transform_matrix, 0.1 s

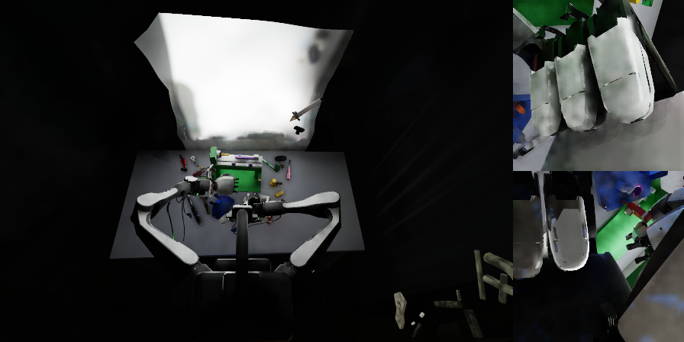R 261 79 106, 10 96 -27, -38 29 88, 96, tips 33 137 69, 38 12 79, 26 76 4, 40 74 -8, 53 73 -26. L 484 103 47, 12 -1 -99, -4 -100 1, 10, tips 37 -91 68, 36 -53 70, 20 -73 12, 33 -72 -2, 47 -71 -16. Camera -172 -18 1301, 51 -3 -86, -1 -100 2
right matrix: -0.918 -0.384 0.099 0.261 -0.017 0.288 0.957 0.079 -0.396 0.877 -0.271 0.106; gripper: 0.096; thumb: 0.033 0.137 0.069; index: 0.038 0.012 0.079; middle: 0.026 0.076 0.004; ring: 0.040 0.074 -0.008; little: 0.053 0.073 -0.026
left matrix: 0.992 -0.038 0.118 0.484 -0.036 -0.999 -0.015 0.103 0.118 0.010 -0.993 0.047; gripper: 0.010; thumb: 0.037 -0.091 0.068; index: 0.036 -0.053 0.070; middle: 0.020 -0.073 0.012; ring: 0.033 -0.072 -0.002; little: 0.047 -0.071 -0.016

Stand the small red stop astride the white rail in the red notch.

right matrix: -0.918 -0.384 0.098 0.261 -0.019 0.289 0.957 0.079 -0.396 0.877 -0.273 0.107
left matrix: 0.993 -0.033 0.116 0.485 -0.032 -0.999 -0.006 0.103 0.116 0.002 -0.993 0.044; gripper: 0.000
